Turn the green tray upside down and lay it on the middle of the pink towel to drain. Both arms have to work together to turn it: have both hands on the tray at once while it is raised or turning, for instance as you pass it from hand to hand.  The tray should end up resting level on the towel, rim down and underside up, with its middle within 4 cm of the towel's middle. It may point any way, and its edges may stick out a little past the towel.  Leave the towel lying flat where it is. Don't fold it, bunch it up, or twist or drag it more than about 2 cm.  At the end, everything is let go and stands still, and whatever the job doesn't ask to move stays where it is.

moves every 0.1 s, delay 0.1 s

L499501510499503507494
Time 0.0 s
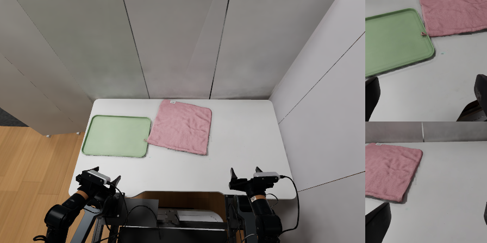C560 R563694306494546588600503506100 L423699301528561574593500464100

L499502519498505515494
L498504527498508520490
L497505531498509522492
L496507532498510521490
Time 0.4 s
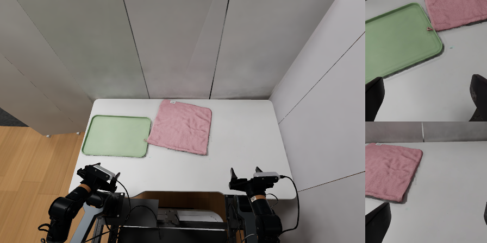C560 R563694306494546588600503506100 L422700306522568570590515458089

L494510532497511521493
L495512531496512519490
L493514531495512519493
L491517530495513519490
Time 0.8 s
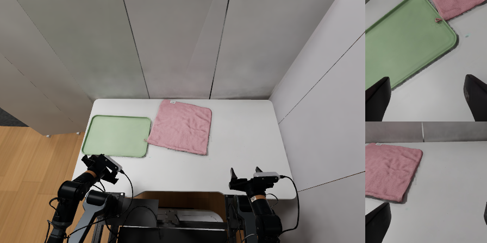C560 R563694306494546588600503506100 L420703315513575565578532447076

L490519529495513519493
L490522527494514517490
L489524526493514516493
L486527525492515517490
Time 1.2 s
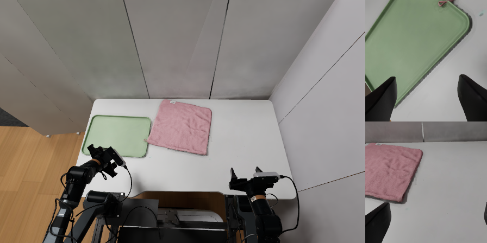C560 R563694306494546588600503506100 L418709323506581558563542435065

L486528523492515515493
L484531521492516514490
L483532518492517514493
L483535516491517513490
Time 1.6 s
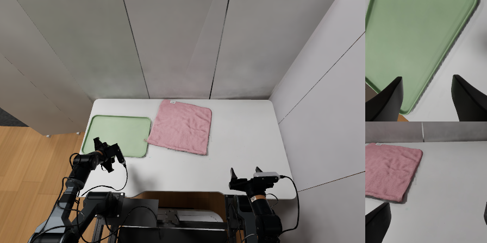C560 R563694306494546588600503506100 L412719331499588548538545419050

L484536513490517512493
L485535510491516510490
L486532507492515509493
L487528504493513507500
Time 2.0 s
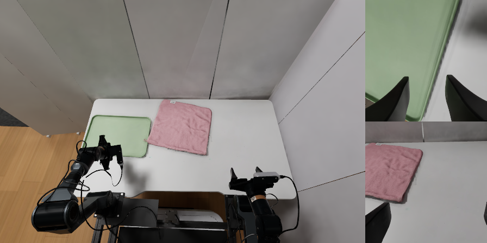C560 R563694306494546588600503506100 L407731335496593538516538409037

L492518502496508504500
L493515501496506503493
L494515500496505502493
L494515499496505502500
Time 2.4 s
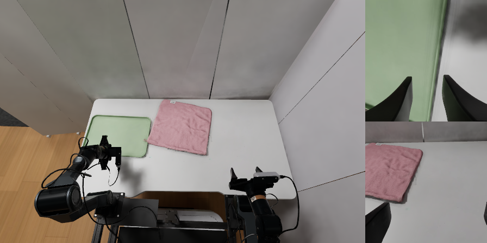C560 R563694306494546588600503506100 L404737336495594533504533406030

L495513499497505502500
L496512499497504501500
L496512499497503501500
L497512499497503501500
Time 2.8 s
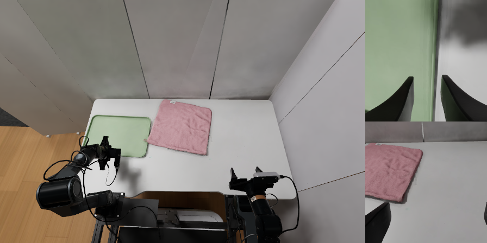C560 R563694306494546588600503506100 L402740336495595531497530405029

L497511499497502501500
L497508499
L498506498
L499504499
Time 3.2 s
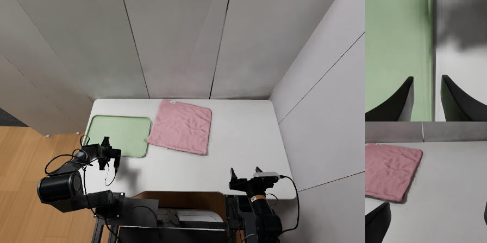C560 R563694306494546588600503506100 L402743336494596529494528404029

L499503499
L499504498
L499504498
L499503499
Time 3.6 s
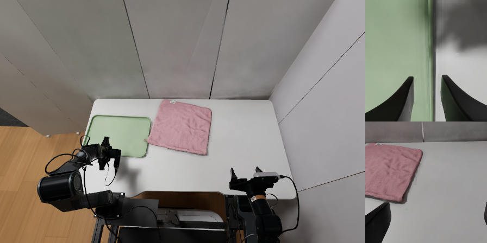C560 R563694306494546588600503506100 L402743336494596529494528404029

hold
hold
hold
hold
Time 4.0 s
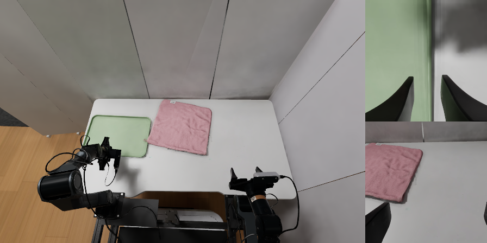C560 R563694306494546588600503506100 L401743336494596528494528404029

L501510501
L501518502500499499500
L501520503
L500516505
L500513506
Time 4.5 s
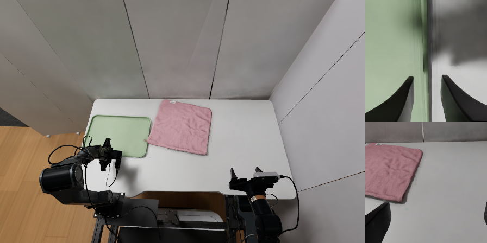C560 R563694306494546588600503506100 L401749336495596527494527404029

L500511505
L500509504
L500506502
L500505502
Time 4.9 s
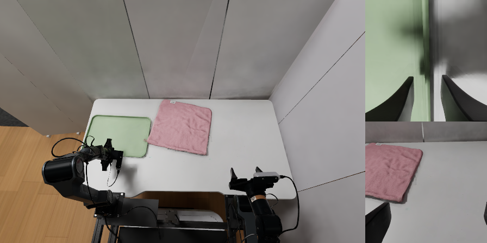C560 R563694306494546588600503506100 L401753338495596528493527404029

L500506502
L500508503
L500507503
L500504502
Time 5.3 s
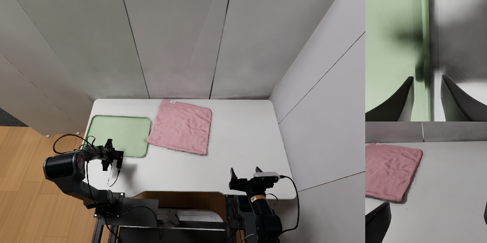C560 R563694306494546588600503506100 L401755338495596527493527404029

hold
hold
hold
hold
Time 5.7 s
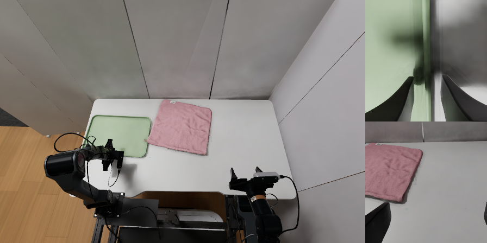C560 R563694306494546588600503506100 L401756339495596528494527404029

L501502501
L500505502
L500508502
L500509503500499500488
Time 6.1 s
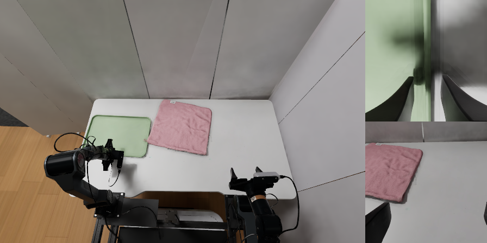C560 R563694306494546588600503506100 L401756339495596528494527404029

L500510504500499500488
L500500500500500500494
L500500500
hold
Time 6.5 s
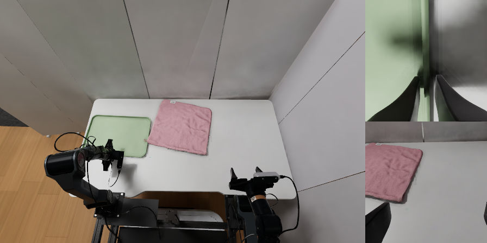C560 R563694306494546588600503506100 L401756338495596527494527404017

hold
L500501501500500500492
L500503501500500500492
L500503501500500500489
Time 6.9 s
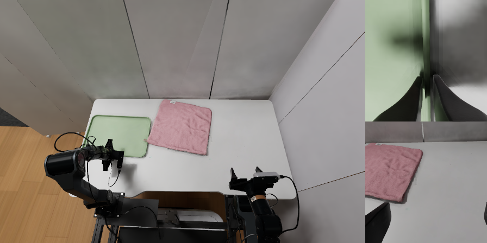C560 R563694306494546588600503506100 L401756339495596528494528404010

L500504499499500500492
L500504499499500500493
L501504498499501500493
L501504498498501500493
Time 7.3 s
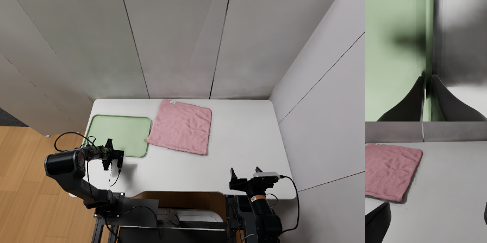C560 R563694306494546588600503506100 L401756339495596529495529404008

L501504498
L501504498
L501504498
L501504498
